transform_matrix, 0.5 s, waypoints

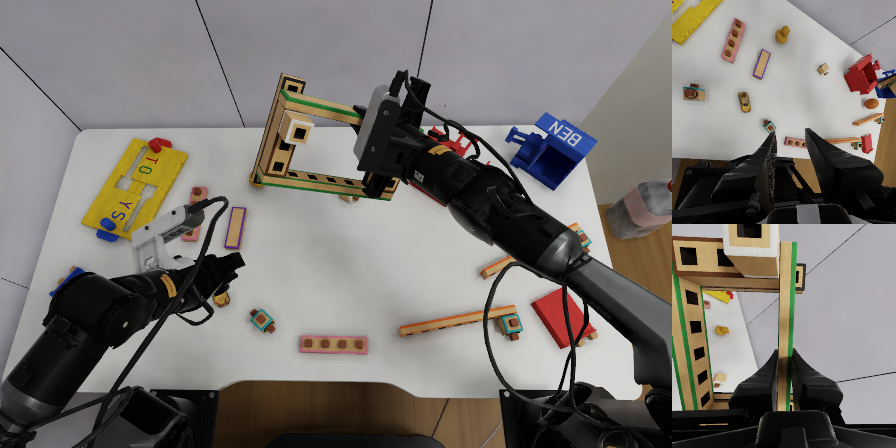R 388 -9 359, 76 59 -28, 56 -37 74, 15. L 194 208 242, 40 -23 -89, 32 -87 37, 38. Camera 12 8 854, 40 3 -92, 0 -100 -4
right matrix: -0.332 0.565 0.755 0.388 0.718 -0.367 0.591 -0.009 0.611 0.739 -0.283 0.359; gripper: 0.015
left matrix: 0.857 0.323 0.401 0.194 0.435 -0.871 -0.229 0.208 0.276 0.371 -0.887 0.242; gripper: 0.038

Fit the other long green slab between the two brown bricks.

right matrix: -0.067 0.890 0.450 0.396 0.894 -0.147 0.423 0.002 0.443 0.431 -0.786 0.202; gripper: 0.000
left matrix: 0.857 0.323 0.402 0.194 0.436 -0.871 -0.229 0.208 0.276 0.371 -0.887 0.242
